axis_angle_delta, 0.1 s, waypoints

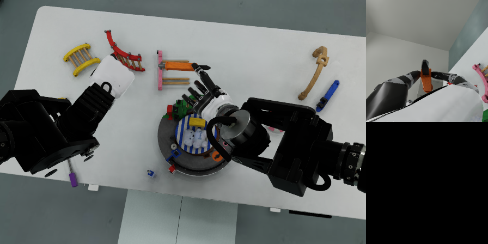R 503 6 181, 89 46 5, 15 -19 -97, 14, tips -25 137 200, -32 171 214, -39 127 163, -60 130 156, -82 134 150. L 445 198 121, -1 14 -99, 93 -36 -6, 30, tips 28 114 189, 30 180 200, 37 127 148, 58 132 142, 80 136 135. Camera 184 -1 773, 29 4 -96, 9 -100 -1

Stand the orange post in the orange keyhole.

right position: 0.8 -0.3 0.2; rotation: 0.35 -0.91 0.21 3.4; gripper: 0.0; thumb: 0.0 0.0 0.0; index: 0.0 0.0 0.0; middle: 0.0 0.0 0.0
left position: 0.0 0.0 0.0; rotation: -0.17 0.87 -0.47 0.1; gripper: 3.5; thumb: 0.0 0.1 0.0; index: 0.0 0.0 0.0; middle: 0.0 0.0 0.0
